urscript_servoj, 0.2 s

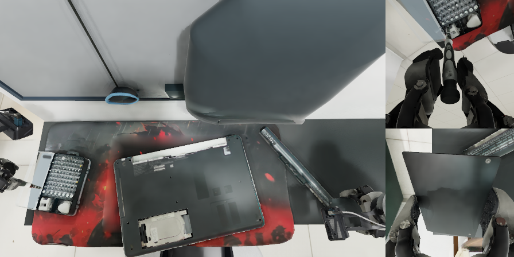R joints 19 10 -46 -126 -67 -53 44, 206 -391 63, 0 0 -100, 99 13 0, 80. L joints -38 4 40 -120 2 -8 -83, 264 398 198, -7 -4 -100, -55 -83 8, 16. Camera 187 9 760, 33 1 -94, 0 -100 -1
servoj([0.3366, 0.1802, -0.8014, -2.2027, -1.1637, -0.9311, 0.7747]) # right
rq_move(84) # right
servoj([-0.6553, 0.0699, 0.6970, -2.0874, 0.0368, -0.1470, -1.4494]) # left
rq_move(221) # left

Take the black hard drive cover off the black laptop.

servoj([0.3233, 0.2344, -0.7981, -2.1098, -1.3123, -0.9706, 0.6102]) # right
rq_move(128) # right
rq_move(255) # left
